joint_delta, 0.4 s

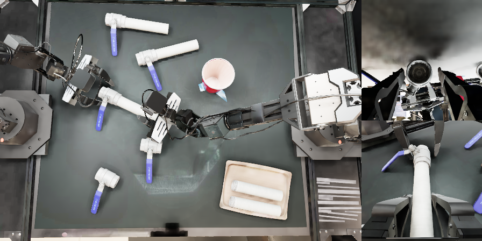R joints 4 32 20 55 -26 -32, 42 96 19, 29 77 -56, 90 -42 -11, 32. L joints 53 1 66 95 -44 -23, 98 207 22, -25 -71 -66, 91 -41 9, 54. Camera -116 6 863, 15 -3 -99, 0 -100 4

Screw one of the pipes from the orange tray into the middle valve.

R498503497498502503468 L502497504503500496501
